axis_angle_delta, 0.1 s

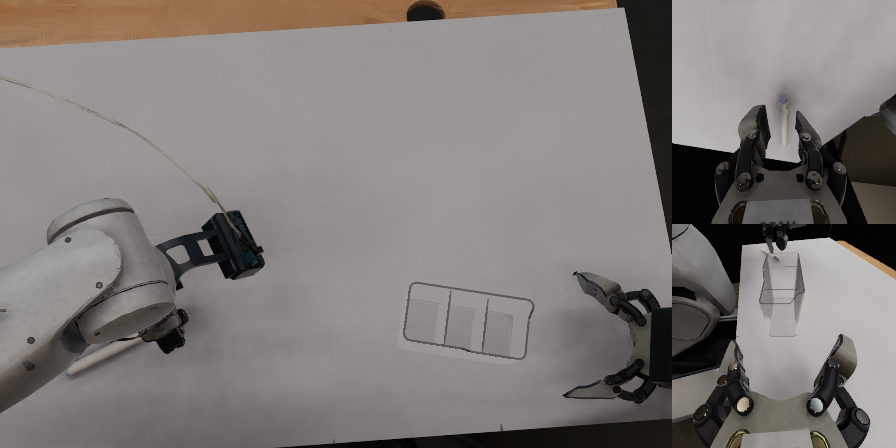R 247 -232 64, 22 94 -24, 97 -23 0, 101. L 310 193 35, 0 0 -100, -92 -39 0, 36. Camera 167 19 921, 25 -2 -97, -8 -100 0

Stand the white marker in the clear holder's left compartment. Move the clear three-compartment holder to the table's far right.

right position: 0.0 0.4 0.0; rotation: -0.48 -0.87 0.10 0.1; gripper: 10.0
left position: -0.2 0.0 -0.4; rotation: 0.27 -0.37 0.89 0.1; gripper: 3.5
